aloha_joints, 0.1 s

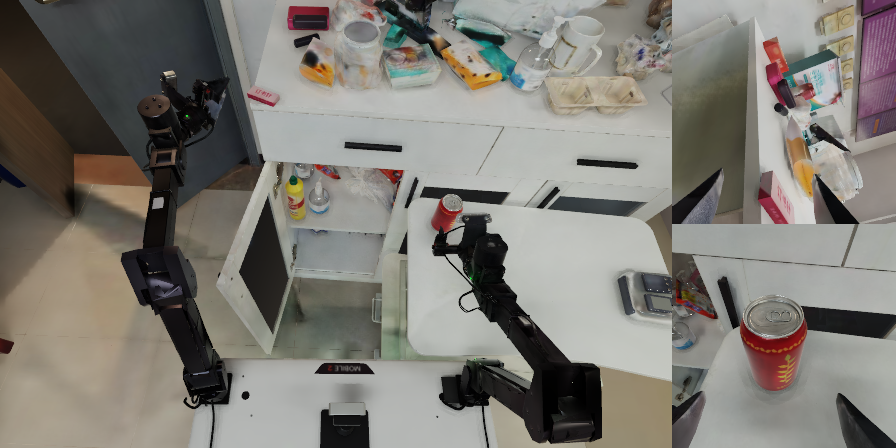R joints 2 66 27 16 0 0, 365 -292 110, 90 3 -42, 3 -100 0, 88. L joints 10 112 106 7 39 -66, 591 291 353, 87 -49 -1, -19 -36 91, 57. Camera -107 41 949, 50 -2 -87, 0 -100 2
[0.169, 1.952, 1.855, 0.122, 0.683, -1.153, 0.65, 0.037, 1.144, 0.472, 0.275, 0.004, -0.006, 1.00]

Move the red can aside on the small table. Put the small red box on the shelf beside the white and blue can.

[0.136, 1.904, 1.738, 0.208, 0.632, -1.313, 0.56, 0.036, 1.197, 0.488, 0.317, 0.003, -0.007, 1.00]
